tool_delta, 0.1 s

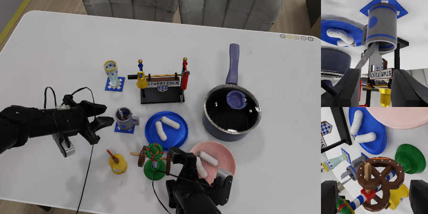R 31 575 157, -32 61 72, -10 74 -67, 74. L -149 568 298, 62 64 45, -60 2 80, 30. Camera 698, 0 87 50, 100 0 0

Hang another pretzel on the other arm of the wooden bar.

R501506473499498500501 L500500500500500500499
